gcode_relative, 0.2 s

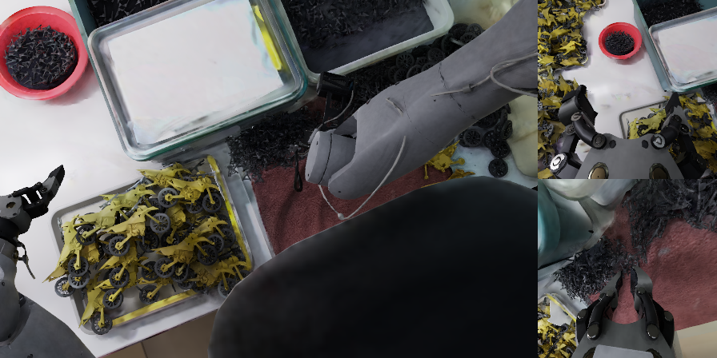R 358 -155 50, 37 -15 -92, -55 -83 -9, 13. L 457 348 211, 80 -22 -56, -27 -96 -1, 121. Camera 194 29 944, 14 -6 -99, -37 -93 0

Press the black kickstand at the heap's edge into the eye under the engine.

T1 G91 G1 X-0.2 Y5.1 Z-2.6 A0.0 B0.0 C0.0 S13.0
